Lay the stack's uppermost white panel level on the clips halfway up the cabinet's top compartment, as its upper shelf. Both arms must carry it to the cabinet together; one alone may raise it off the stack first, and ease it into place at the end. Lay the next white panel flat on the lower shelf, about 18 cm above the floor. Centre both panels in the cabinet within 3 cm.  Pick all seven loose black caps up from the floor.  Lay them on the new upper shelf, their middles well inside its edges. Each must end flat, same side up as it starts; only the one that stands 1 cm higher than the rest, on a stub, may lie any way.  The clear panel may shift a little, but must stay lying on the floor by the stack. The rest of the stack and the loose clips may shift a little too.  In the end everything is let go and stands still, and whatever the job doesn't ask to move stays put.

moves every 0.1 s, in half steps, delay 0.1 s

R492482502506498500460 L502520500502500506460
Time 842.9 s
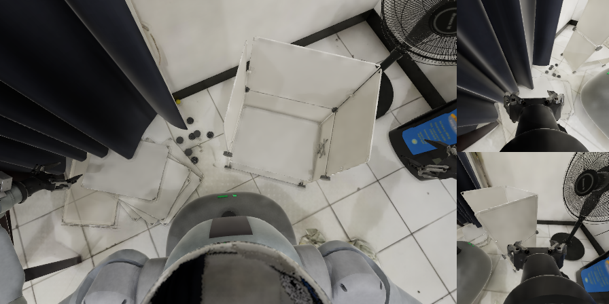C577 R642675297457560568585501553097e627653172 L356712283524582551590501456096e383657166

R482466505514496499460 L504540502507502512460
R460434508526492499465e487496477 L514576501511504522460
R446412510536490498483e483494471 L518600503513506529463e546526460
R428404511536486498493 L530618499515510531475e554526458
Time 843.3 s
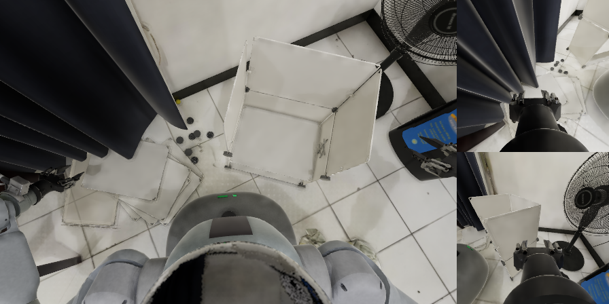C577 R637665298454550574583493556055e625654171 L356723284513581557588517456049e389662162

R417400514536484498500 L528624495518510535487
R403402518536484496500 L530626491518510533500
R395412517532482499500e494508496 L530622493518512533500
R383426517524480497500e504494500 L523618487518514533500
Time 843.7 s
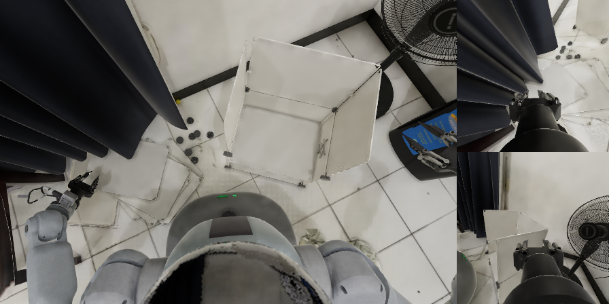C577 R619645302446530579576477561051e622658170 L359748284496574567576546454030e401669155

R381440519518482495500 L525618479517514531500
R369444522514478495500 L519610473515518529500
R365458520508478496500 L519606467513520529500
R361470522502478494500 L508590460513524527500
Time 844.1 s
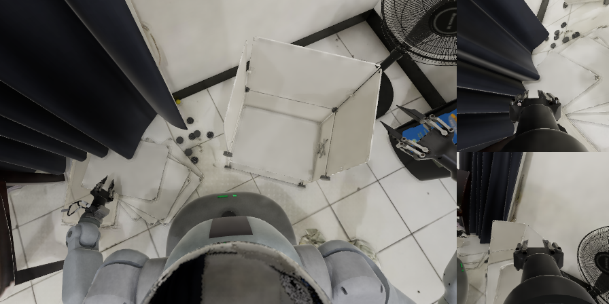C577 R595632307437522574567468567051e625658173 L364769281488561578554570453030e409675154

R357478520500478494500 L514580451511528524500
R355486521496476492500 L501558444509532522500
R355496519492476492500 L503544440505536518500
R355504519488476491500 L495534438503536518500
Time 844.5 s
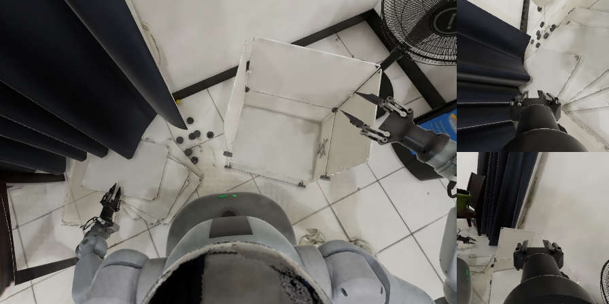C577 R567627312428525564556466576051e633651185 L367781273498551586528583452030e407678159

R355512517483476489500e553408604 L499530440503536516500
R355516517483476489500e545396618 L500536446503536516500e440488549
R357522516481478489500 L500540452503534516500e443496563
R356528512481478487500 L502550462501528514500
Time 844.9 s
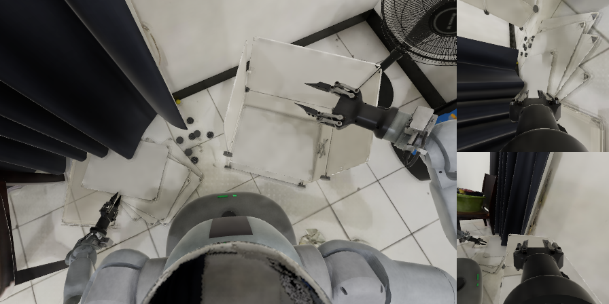C577 R539628317421535550542473586051e642634207 L368786263516547587504587452030e398677167

R358530510481478487500 L503558472500522510500
R362532508481478487500 L500550490498512506500
R364536508483478485500 L492540498
R364542502485480485500 L498520500
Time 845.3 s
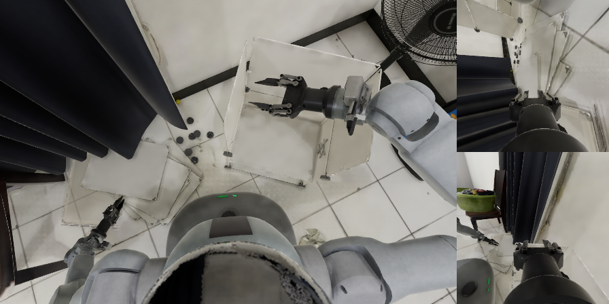C577 R511634319418547533528482594051e640613236 L369795260525548584492588453030e394682179

R364546496485482485500 L502510498e493502516
R367552486487482483500e403408624 L500502496e489496513
R371554480491482480500e391408611 L502502496
R386574463495484478500
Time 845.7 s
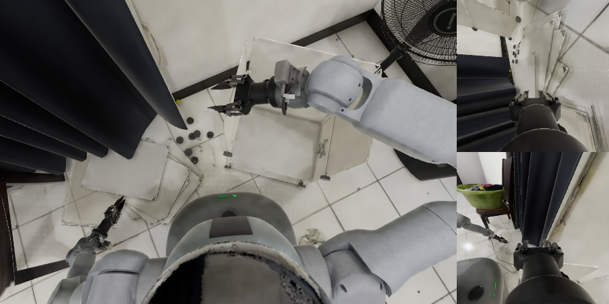C577 R484642318420558518514489598051e625596263 L369797260525548584492587452030e394683182

R396582451499486478500
R421592427505488478500e398440555
R440596413511492477500e402434536
R462610402513494473500
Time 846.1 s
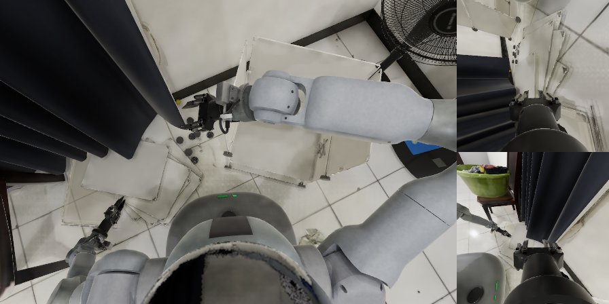C577 R465658309429568515506485599051e604584278 L369798260525548584492587452030e394683182

R467614395513494475500
R466610403513494479500 Le492498510
R464606410511492481500e357476536 Le490496510
R465590434507494486500e369486528 L504502498
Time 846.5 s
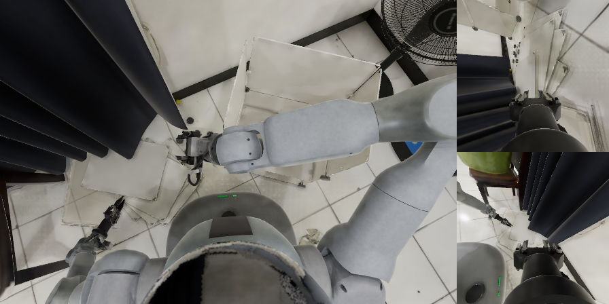C577 R457679292439576522502474597051e583579286 L368797260524548584492588452030e393682182

R472582459505494488500
R475560479502496494500
R478540495
R488518503
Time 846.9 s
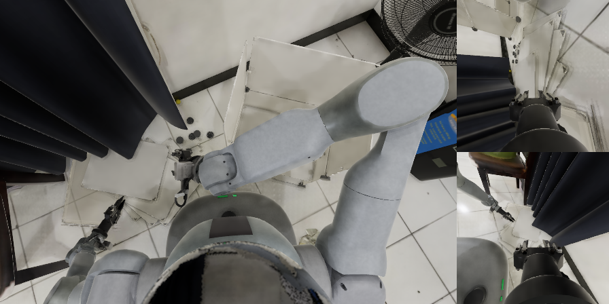C577 R451693285443579523498471596051e564580291 L369797260525548584492587452030e392682182

R496506502
Re500510506
Re500510506
hold
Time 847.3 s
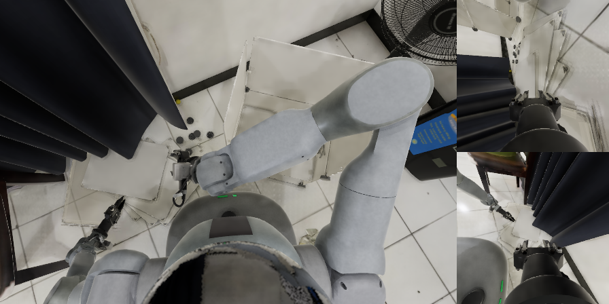C577 R450695285444579523497471596051e562582293 L369797260525548584492587452030e392682183

hold
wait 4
L506512510
L515522519502496500500
L517518531
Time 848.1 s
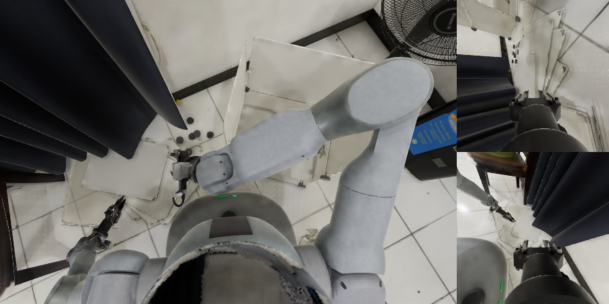C577 R450695285444579523498471596051e562582293 L369799261524548584492588452030e393683183

L516512533
L508500538
L510498536
L505498520500500500470
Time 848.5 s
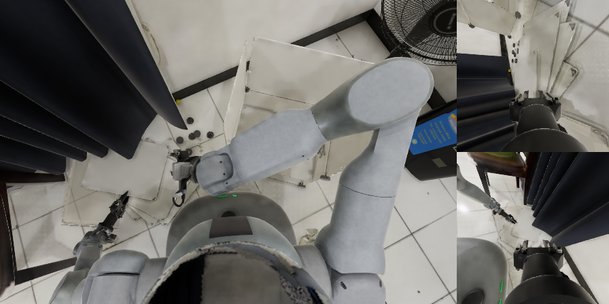C577 R450695285444579523498471596051e562582293 L372801267523548584492588452030e395685185

L502498508500500500470
L498496504502500500482
L498498500500500500490
L498500500500500500490
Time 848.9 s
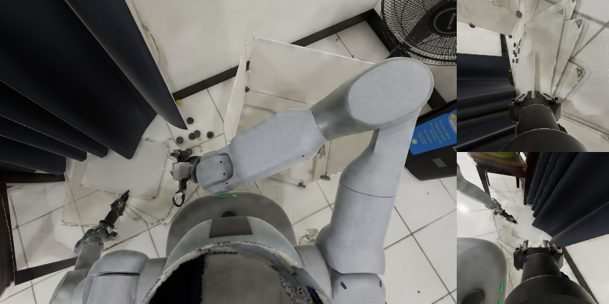C577 R450695285444579523498471596051e562582293 L373801269524548585492588453011e395685186

L500502500500500500490
hold
hold
hold
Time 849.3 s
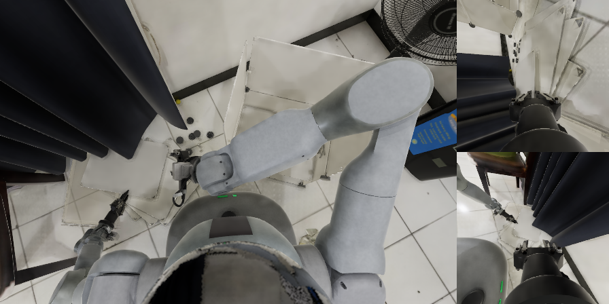C577 R450695285444579523498471596051e562582293 L372800269523548585492588453011e395685184

hold
L513496485500494500490
L527492473502488500490
L548482460506484498490
L558472459508480498490
L560462463508480498490
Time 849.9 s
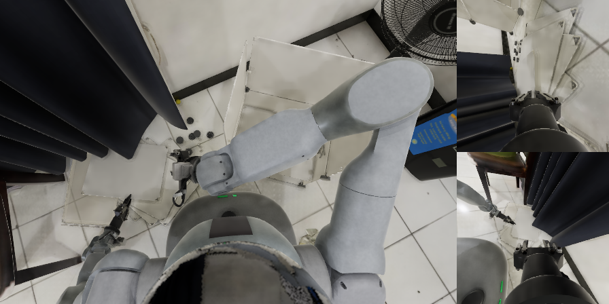C577 R450695285444579523498471596051e562582293 L378799263514546588497589454011e398682173

L559454471510480498491
L555444480512480497491
L553440484512482499492
L550428496514482501493
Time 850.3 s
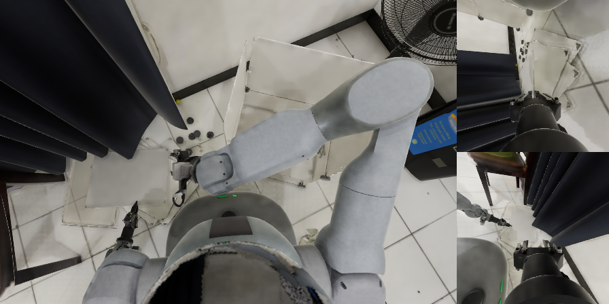C577 R450695285444579523498471596051e562582293 L389790255501541591503591459008e406675157

L546418506514482499493
L539416518496486496495
L531416527478488495500
L528404547474492493500
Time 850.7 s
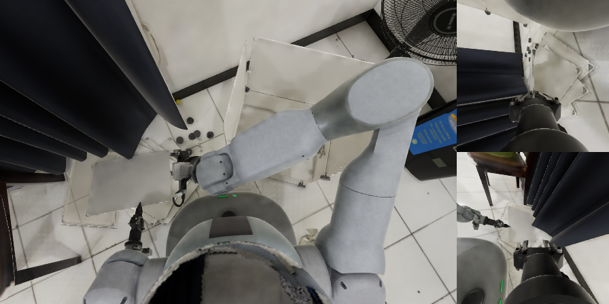C577 R450695285444579523498471596051e562582293 L397777254490543590508590458005e411665145

L531400557471494489500
L527396569469494487496e442426505
L527396577467496487496
L526398583467498487496
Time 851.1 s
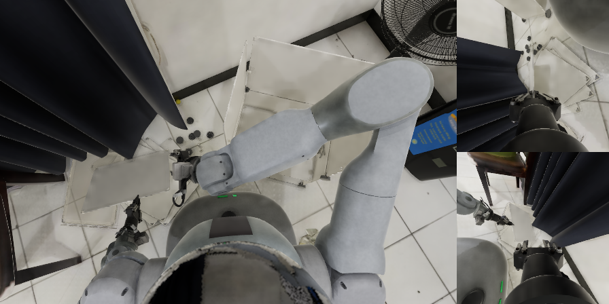C577 R450695285444579523498471596051e562582293 L400761263487566574518575436005e402649143

L524402585467498487496
L518400581467502485496
L513398577469506483496
L514386551479518489496e452494556
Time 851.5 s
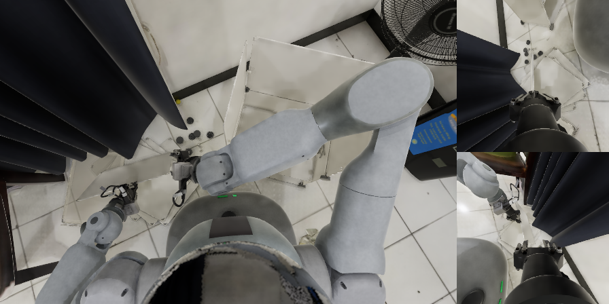C577 R450695285444579523498471596051e562582293 L404744276495586551527551418005e386645155

L521374527490528494496e479484521
L531380523488526501496
L539386532486524509496
L542404536488520511496
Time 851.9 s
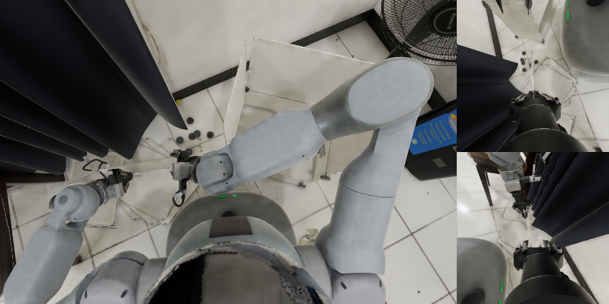C577 R450695285444579523498471596051e562582293 L409721281506592538514537408005e377642167

L537424530490516508496
L527448523492512506496
L517462519496508506496
L508480510
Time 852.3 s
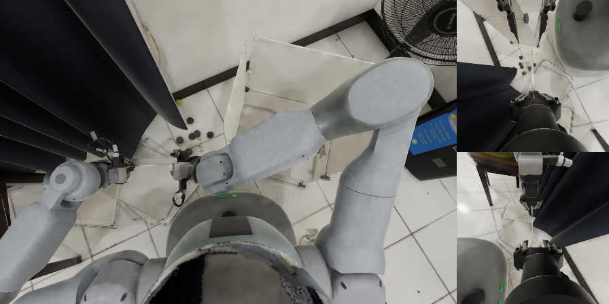C577 R450695285444579523498471596051e562582293 L415708286504595530503530405005e368636185

L502492506
hold
L502496502
L502496502
L502496502
L502496502
L502496502
hold
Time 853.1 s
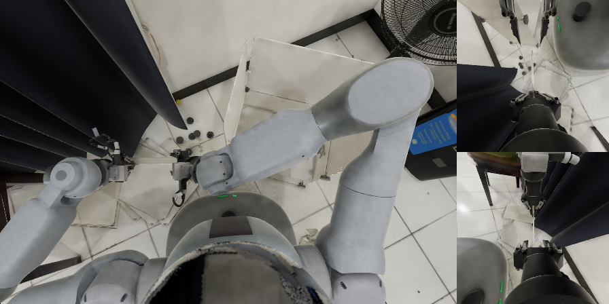C577 R450695285444579523498471596051e562582293 L416706286503595530501530404005e367635188

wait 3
R488512503502502498490
R476526505502502498490
R462542504500500498493
R456552510e455564528
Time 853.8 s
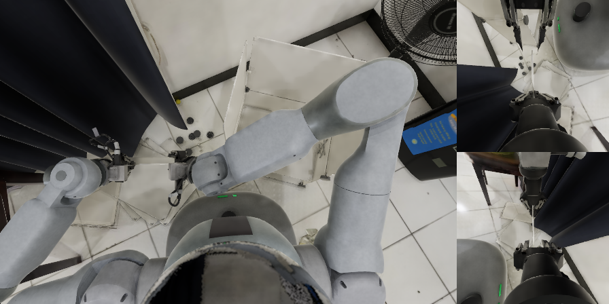C577 R447698286444579524499470595042e558585294 L416706286503595530501530405005e367635188

R459554514500500498483e463576530
R462552512500500500483
R468536511500500502489 Le498486500
R480532505 Le498484500
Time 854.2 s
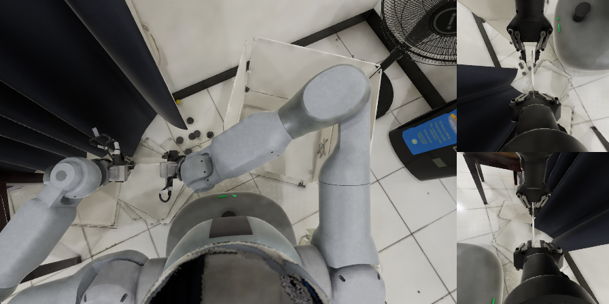C577 R439708289444579525499469595026e551597299 L416706287503595530502530405005e366635188

R492516502500500498475e498534508
R496504498500500500475
R496496498500500502486
R498498500 L502504498
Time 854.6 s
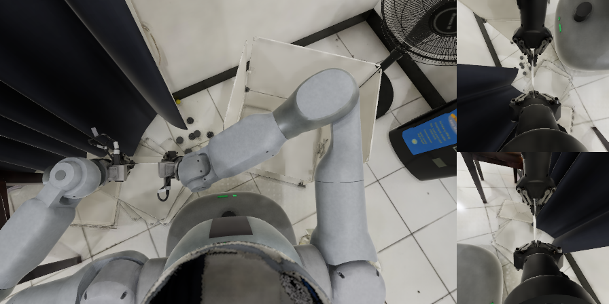C577 R438711289445580524498470595005e550603301 L416705287503595531502530405005e366633188

R498498500 L502504498
R496496500
R496496500 L500502498500500498518
R496496500 L500502498500500498518
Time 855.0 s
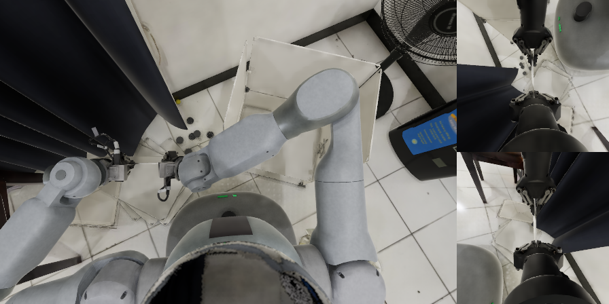C577 R438711289445580524498470595005e550604301 L416705287503595530501530405006e366633188

R498496500 L500502498500500500514
R498498500 L498502500500500500505
hold
hold
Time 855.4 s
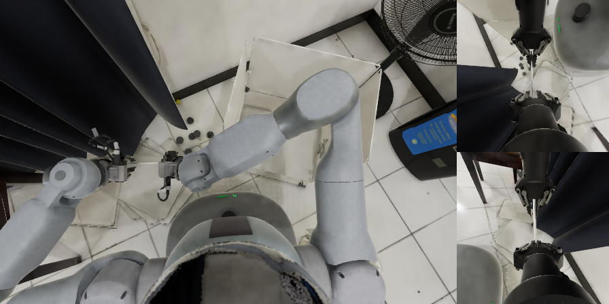C577 R437711289445580525499470595005e551604301 L416706287504595530501530405021e366634187

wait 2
R506504502500498504497 L502502502500502494500
R514510503498498510497 L506504502499504488500
R532524507497496516497 L506506506499506478500
R542532508495494520497 L508506508497508468500
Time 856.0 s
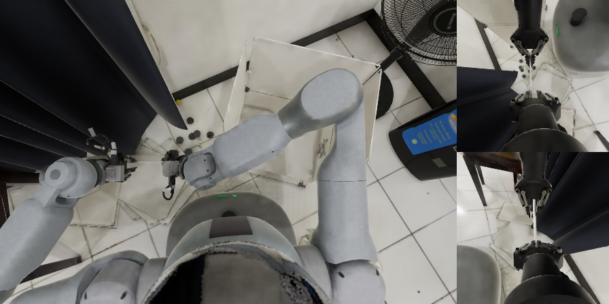C577 R438711290439576524499469595005e556606301 L418706287512595529500530404022e367635185

R551540512495494522497e606576503 L502506510496506466500
R549542514495494522497e608584497 L500504510498506466500
R543540514493498520497 L500504506499506470500e502494494
R533530517495498516497 L498502506499504476500e498486502
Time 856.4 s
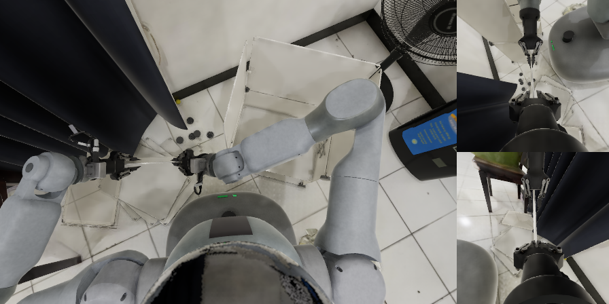C577 R445718292425564517498471596005e573618302 L421707288537589526500528404022e369637182

R523524511496498510497 L496500504497502484500
R516518509498500508497e530528493 L496500504499500488500
R508510504e520520495 L500500502500502494478
R506506504 L498502502500500498478
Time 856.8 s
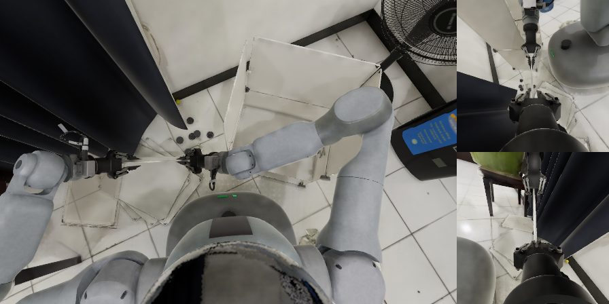C577 R449722293420558515498473596005e580624300 L421707288548584524502527404017e368636182

L500500502500500500488
hold
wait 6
R512482497498500496497 L510486496498500498496
R522466493496502494497 L520470493496502494496
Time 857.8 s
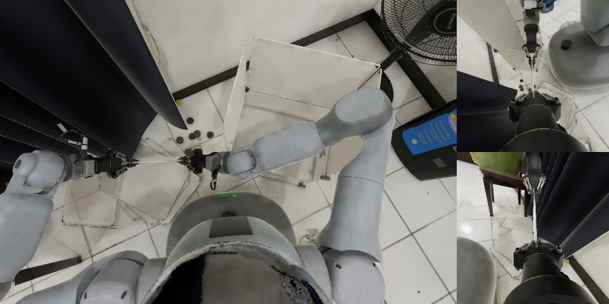C577 R450722293420558514498474597005e582623299 L421707288549584524502526404005e368636182

R540436490496502490497 L536446492494504490496
R555418486493502486497 L550430490491502486496
R563404485493504484497 L558420491493504486496
R567402483491504484496e578422448 L561420487493504484496
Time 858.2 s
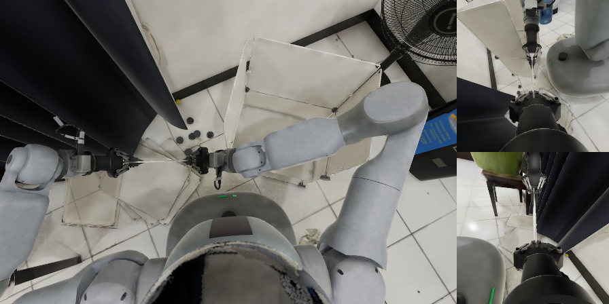C577 R459708290425565512498479598005e590610295 L429696286555581519503520402005e367636185

R567400483493502486496e577424438 L562418489493504484496
R567400485493502486496 L562418489493504486496e489476529
R565400485493502486496 L560418489493504486496e489474531
R567402485493504486497 L562420489493504486496
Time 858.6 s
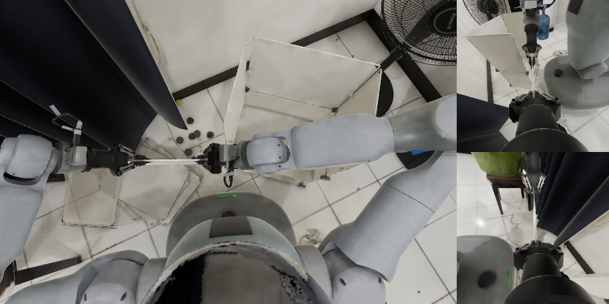C577 R473688286434574508497487599005e604593282 L442679284565575513504513401005e366633190

R567404485493504486496e548414402 L564422489493504486496
R567404487495502486496e541416394 L564422491493504486496
R572406489495502486496 L566424491495504486496
R572408491495504486497 L568424493495502486496
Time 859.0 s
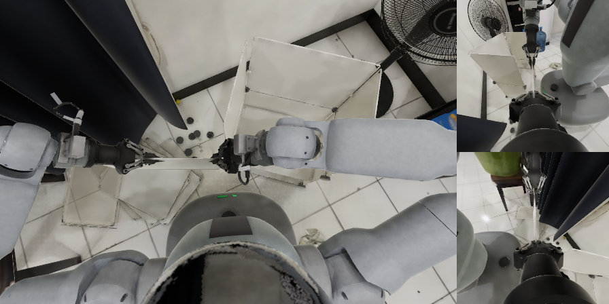C577 R487669282442582505498493600005e614577262 L456663281573568506502506400005e364630197

R574408491497504488497e514426369 L570424493497502488496
R576410493497502486497 L572426493497502488496
R580416492497502486496 L576430493499502488496
R580418492497504486496e486452370 L578432493500502490496
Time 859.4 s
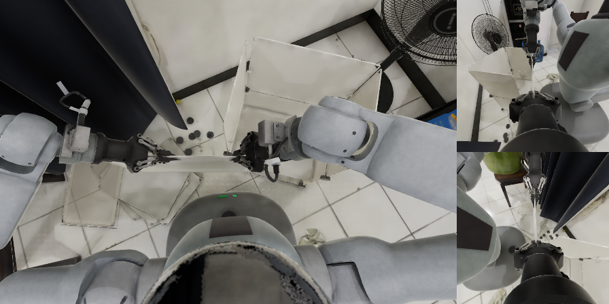C577 R503649279450587503499496600005e619566237 L471647279580560502501502400005e363625205

R584420490499504488496e489468378 L580434490502502490496
R586422492501502488496 L584434490504502490496
R590428490504502490496 L588438488506500492496
R592430490506502492496e508516412 L590438490510500494496
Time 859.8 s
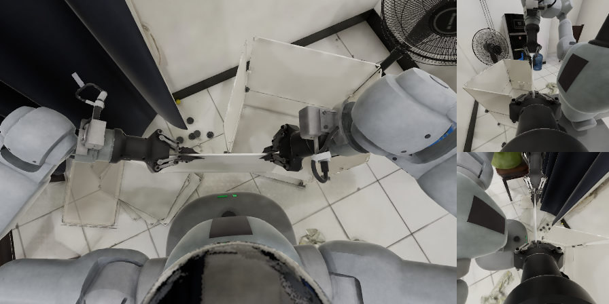C577 R520632277459591503499496600005e618562214 L489633277585553502501502400005e363618216

R596438490510502496496e510526407 L596444488514500495496
R602444489512502495496 L600448488518498497496
R604460487516500499496 L601462483522498499496
R602472489522496503496 L599470486526498501496
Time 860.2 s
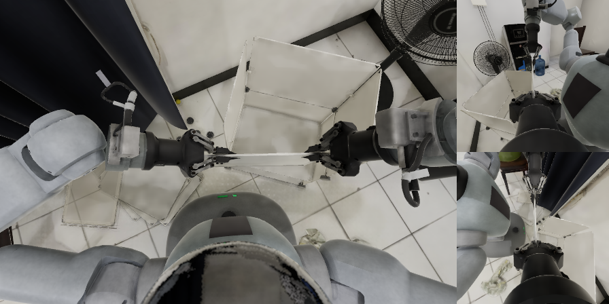C577 R541619275463592512498487599005e621568196 L509621275587549508503511401005e366605229

R592486492520496505497e462524374 L590480488524496503496e544402546
R586492490516500503496e443508382 L583486486520498503496e550394536
R576496493512502501496 L572492491518498503496
R568498495510502502496 L566492493516498503496
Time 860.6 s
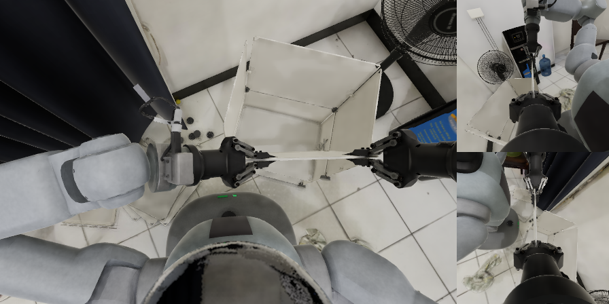C577 R559615274460588525494471595005e618576175 L528617273585549518505527404005e375587239

R564498497512502501496 L562492495516498503496
R564496497512502501496 L562490497516500501496e561420513
R564498501510502502496e472508461 L562490501514500499496e564424509
R564498503510504502496 L560492505512500501496
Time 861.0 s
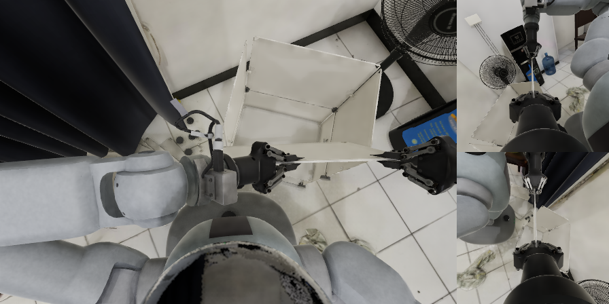C577 R572614274459585533493461592005e614580166 L541616273584548525506538408005e387573245

R545500516506510502496 L543494524508508500496
R527502529502514500496e468468493 L526496545504514498496
R517514529510516500497e457480474 L516508547510514498496
R515522521520516501496 L512514540520512499496e511502520
